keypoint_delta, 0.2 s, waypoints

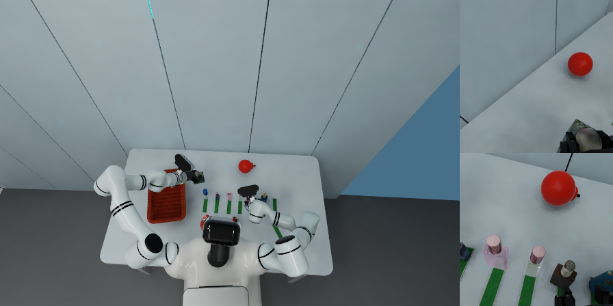R 131 1356 533, 2 86 51, 98 -11 16, 34. L -158 1243 630, 39 78 49, 71 8 -70, 33. Camera 1470, 1 85 52, 100 -1 0

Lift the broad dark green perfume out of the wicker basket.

R491496500496497506505495508 L559524525478500514525506469
